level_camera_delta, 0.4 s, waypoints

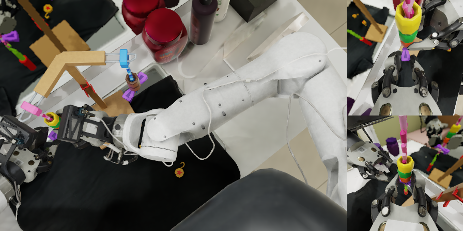R -261 738 143, -97 21 15, 15 0 99, 30. L -286 764 112, 40 60 69, 86 2 -51, 21. Camera 980, 0 98 21, 100 0 0

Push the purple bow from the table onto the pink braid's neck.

R500500500500500500470 L503500498500500500479
